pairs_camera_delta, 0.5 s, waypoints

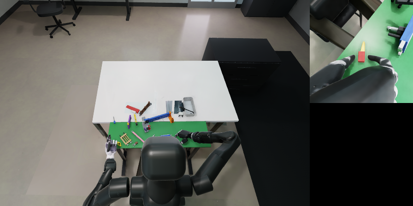R 184 317 1271, -40 74 54, -62 -65 44, 26, tips 2 90 167, 2 136 185, -10 96 122, -27 101 119, -48 106 117. L -330 241 1134, 11 -98 -18, -33 -21 92, 21, tips -4 103 163, -3 145 171, 7 110 114, 24 113 115, 42 111 114. Camera 1249, 1 -56 -83

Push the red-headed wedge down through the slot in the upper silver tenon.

R: position x=-2 y=+8 z=+7 rotation rx=-0.2 ry=+0.2 rz=-0.2 grip=-1 thumb thumb_x=+0 thumb_y=+0 thumb_z=+0 index index_x=+0 index_y=+0 index_z=+0 | L: position x=+0 y=+0 z=+0 rotation rx=+0.0 ry=+0.0 rz=+0.0 grip=+3 thumb thumb_x=+0 thumb_y=+1 thumb_z=+0 index index_x=+0 index_y=-1 index_z=+0
